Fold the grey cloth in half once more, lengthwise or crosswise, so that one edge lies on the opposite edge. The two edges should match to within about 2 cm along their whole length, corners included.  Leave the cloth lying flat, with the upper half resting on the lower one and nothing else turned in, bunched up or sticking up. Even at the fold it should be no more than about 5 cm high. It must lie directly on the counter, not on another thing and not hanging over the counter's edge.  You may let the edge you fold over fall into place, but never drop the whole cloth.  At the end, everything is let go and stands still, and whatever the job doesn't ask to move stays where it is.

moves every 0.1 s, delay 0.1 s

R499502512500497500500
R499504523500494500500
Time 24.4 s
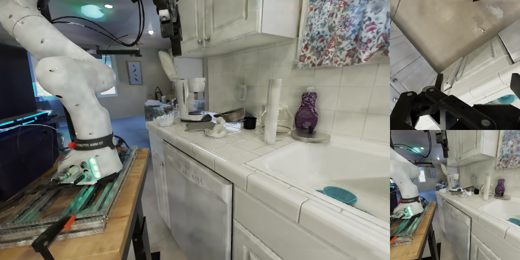C516 R490485351506597476507523597088e370421399

R498508543500488500500
R496510558500484500500
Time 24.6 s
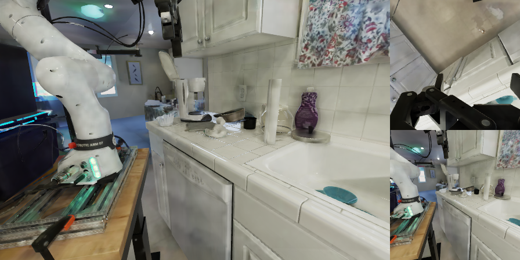C516 R490486355506597476504524597088e369422399

R493513571500480500493
R490514577500478500493
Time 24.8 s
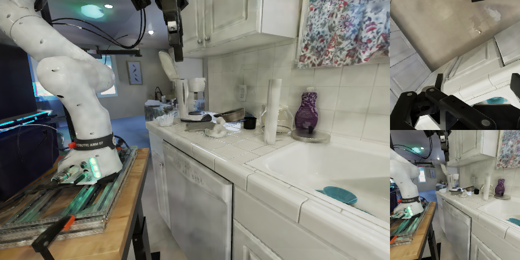C516 R491488365507597476495524597087e367423398

R488516579500477500491
R488518579501477500500
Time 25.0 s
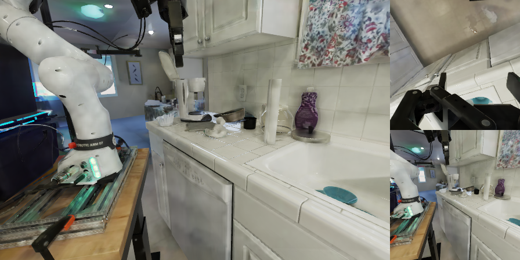C516 R491490376509597477485524596080e365425396

R488519577501477500495
R490521576501477500500
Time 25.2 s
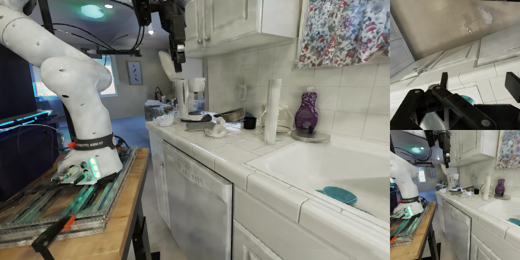C516 R489493388510597478474524593077e363426393

R492522576501476499495
R494523576501476499500
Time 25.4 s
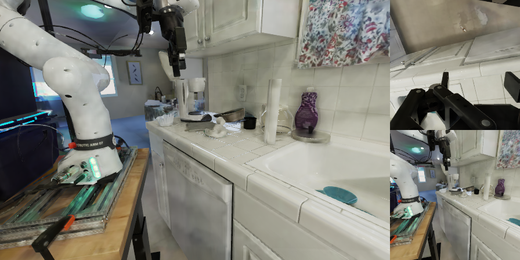C516 R488496400512597479464524590075e362427391

R494524575501476499493
R495525575501476500500
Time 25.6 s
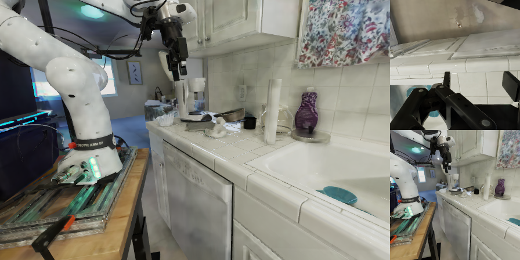C516 R487500411515597481454524585071e363427388

R496527575500477501495
R498529576500477502500
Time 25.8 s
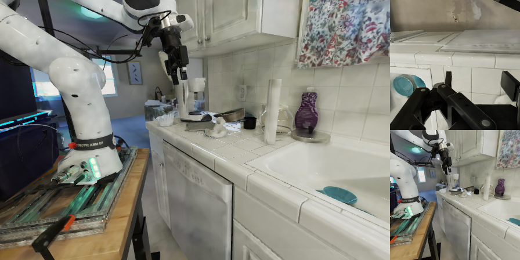C516 R486504425519597483442525578067e366425386

R498531576500477502495
R499533577501477502500
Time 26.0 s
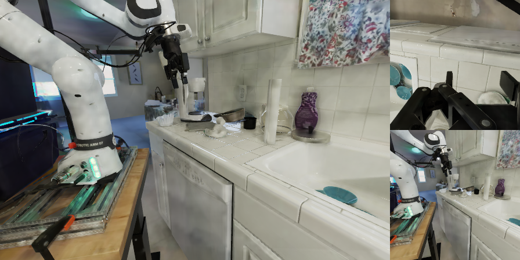C516 R486507433520597484436525572066e369423385

R499533577501477503493
R499533577500477503500
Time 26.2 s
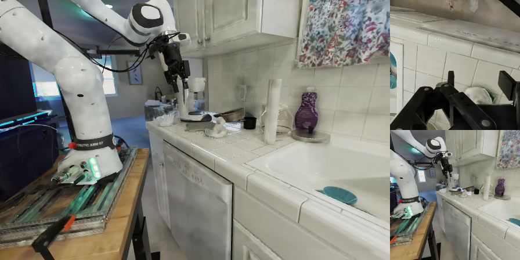C516 R485513443522597486428526565062e375420387

R499533578500477504494
R499533579500476504500
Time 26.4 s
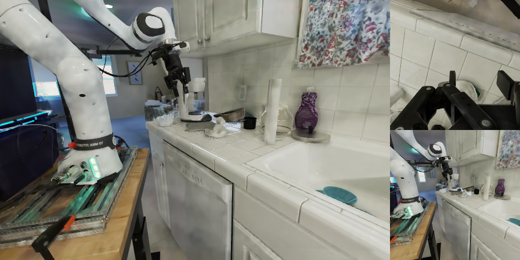C516 R484519456523597489420526554057e383416390

R500535580500476504495
R501537579500477504500
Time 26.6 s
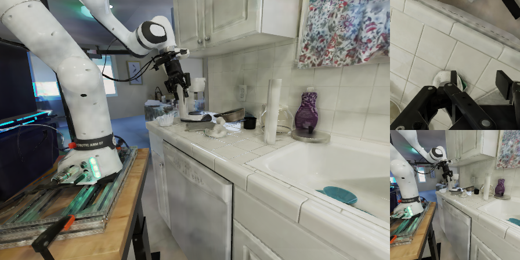C516 R483522464523597491415524547056e389414394

R502539578499477503495
R503540577499476503500
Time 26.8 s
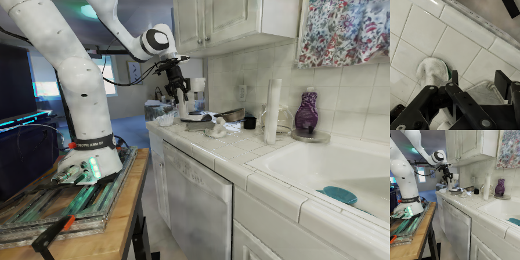C516 R483528475523597493410524537053e397412399

R503543577499476503495
R503545576499476503500
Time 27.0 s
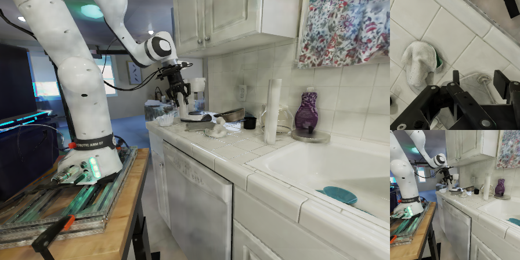C516 R482534485523597495406523526050e406411405

R503548575500477502494
R503550575500478502500
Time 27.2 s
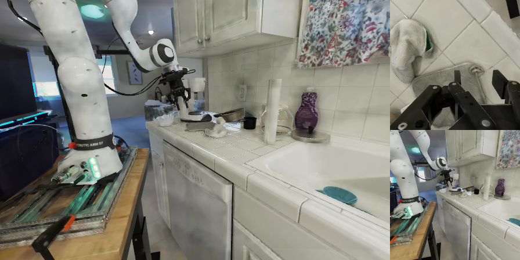C516 R482540494523597497404523513047e416412411

R503551569500481502494
R503551564500482503500
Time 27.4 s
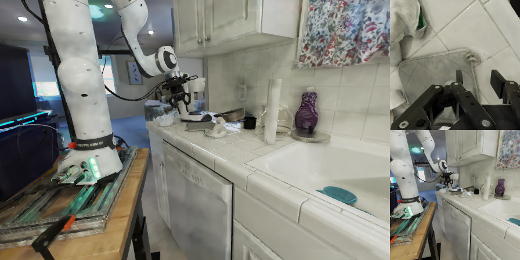C516 R482547503522597499403522502043e426415417

R503546555501485502500
R504540546501488501500
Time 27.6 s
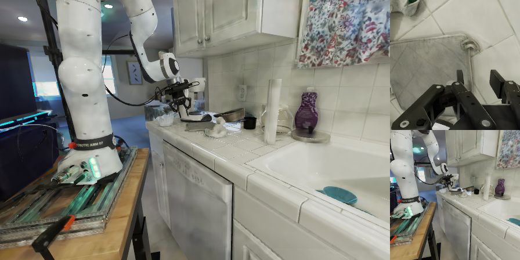C516 R481554510521598500402521493041e435419423

R505526532501493500500
R506513521501496499500
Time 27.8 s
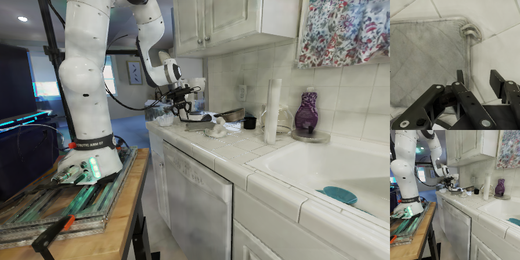C516 R481560515519598501403519487041e441422427

R506503514
R507497510
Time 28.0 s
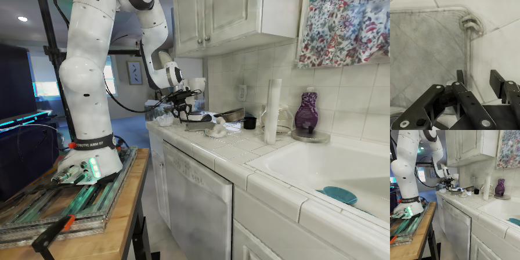C516 R481562516518598501403518486041e443424428

R506496507
R506496506
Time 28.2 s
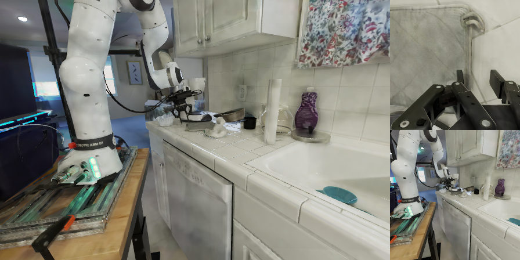C516 R481562517519598502403519486041e443424429

R504497505
R502499503
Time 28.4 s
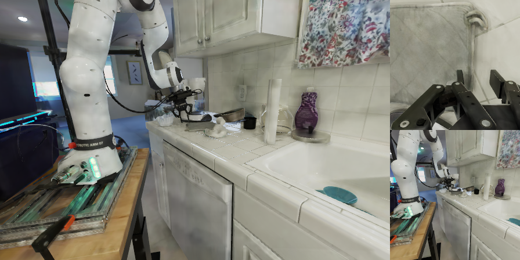C516 R482561518520598502403520486041e443424429

hold
hold
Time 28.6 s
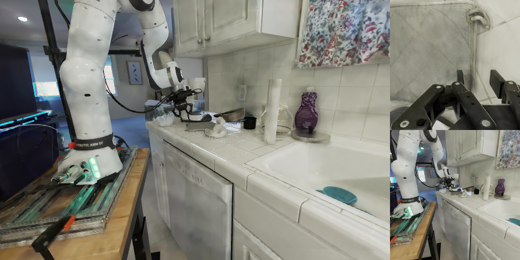C516 R482561518521598502403521486041e443424429

hold
hold
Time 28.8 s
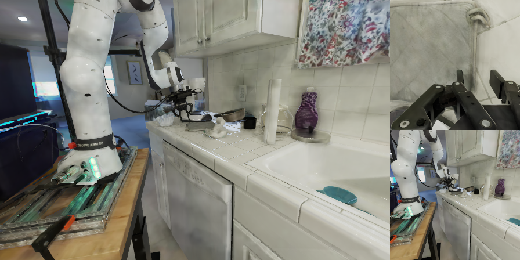C516 R482561518521598503403521486041e443424429

R501503499
R502506499
R503508499
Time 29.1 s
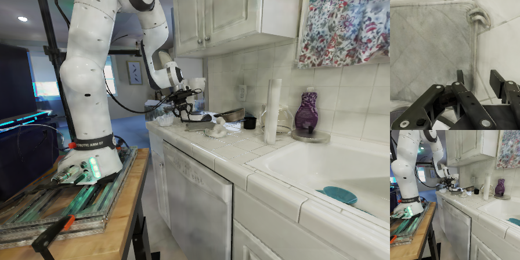C516 R483562518521598503403521486041e443425429

R503509500
R503510500
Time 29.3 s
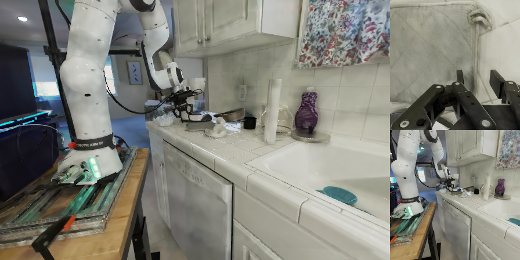C516 R483563518521598503403521486041e444425429

R503509501
R503509501500499501500
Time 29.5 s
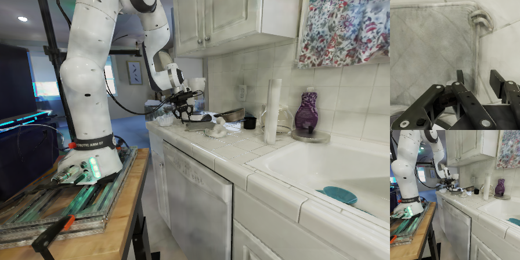C516 R483564518521598502403521486041e445426430

R503509502
R503508502
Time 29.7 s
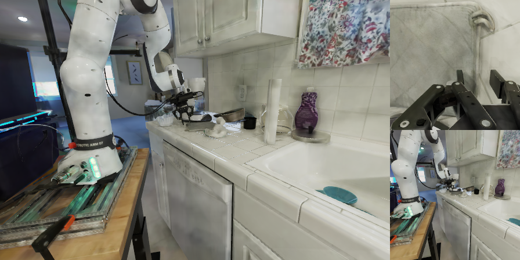C516 R484566517520598503403521486041e446426430

R504508502
R504508501
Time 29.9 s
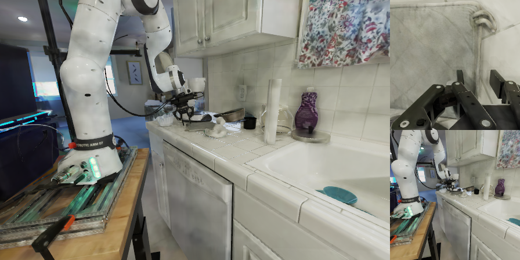C516 R484566517520598503403520486041e446427431

R504508501
R503508502
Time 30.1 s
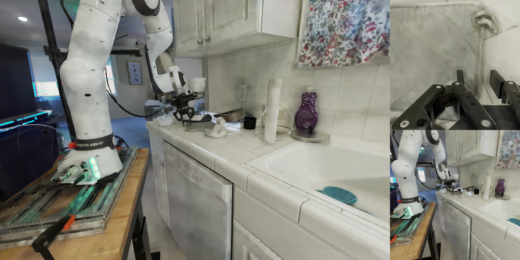C516 R485568517520598503403520485041e447428431

R501508502
R500508502
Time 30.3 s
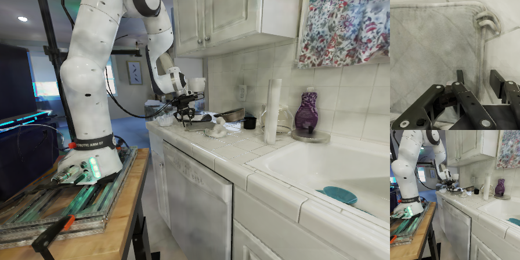C516 R485569517520598503403520485041e448428432

R500509502
R500509502
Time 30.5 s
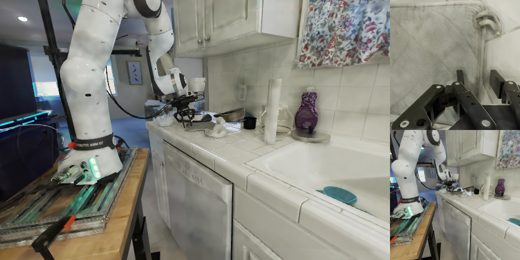C516 R485570517520598503403520485041e448429432

R501509502
R500510502
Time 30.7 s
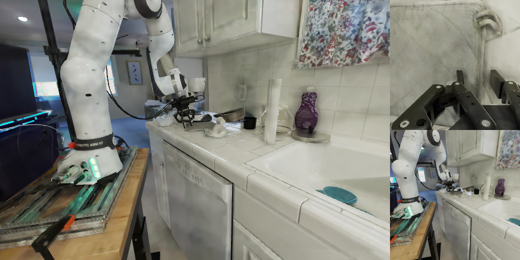C516 R485570518521598503403521485041e448429433

R500513501
R500500500500500500500
